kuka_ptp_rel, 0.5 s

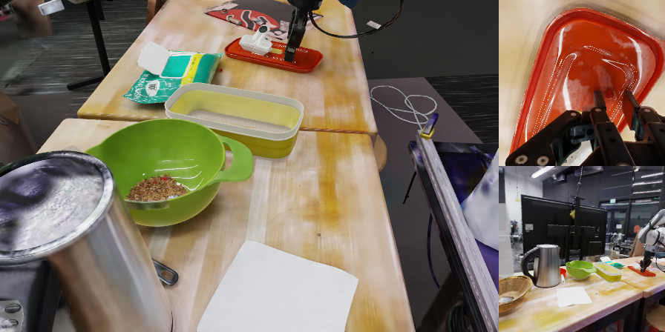R joints 3 -2 -45 -134 12 139 -49, 417 -335 27, 19 3 -98, 3 100 3, 24. Camera 456 563 439, 5 -76 -65, -100 -6 0

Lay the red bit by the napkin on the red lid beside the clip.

PTP_REL {A1 0.29, A2 -3.99, A3 0.94, A4 4.83, A5 -7.85, A6 -8.04, A7 7.88}
GRIP(23.8)
